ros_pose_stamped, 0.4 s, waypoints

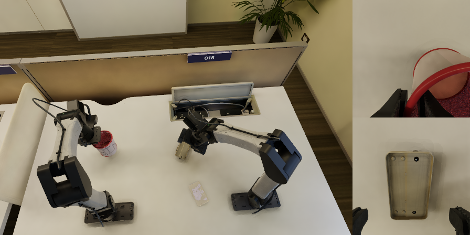R 251 -44 84, 16 34 -93, -40 -83 -38, 73. L 281 373 131, 14 1 -99, 3 -100 -1, 9. Camera -153 32 969, 53 -3 -84, -8 -100 -1
right_pose: {position: {x: 0.2514, y: -0.0444, z: 0.0840}, orientation: {x: -0.957, y: 0.217, z: -0.043, w: 0.188}}
right_gripper: {position: 0.0728}
left_pose: {position: {x: 0.2808, y: 0.3729, z: 0.1315}, orientation: {x: -0.998, y: -0.015, z: -0.069, w: 0.005}}
left_gripper: {position: 0.0087}

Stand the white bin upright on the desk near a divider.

right_pose: {position: {x: 0.2486, y: -0.0439, z: 0.0806}, orientation: {x: -0.958, y: 0.217, z: -0.039, w: 0.184}}
right_gripper: {position: 0.0715}
left_pose: {position: {x: 0.3246, y: 0.4835, z: 0.1223}, orientation: {x: -0.995, y: 0.007, z: -0.095, w: -0.004}}
left_gripper: {position: 0.0004}
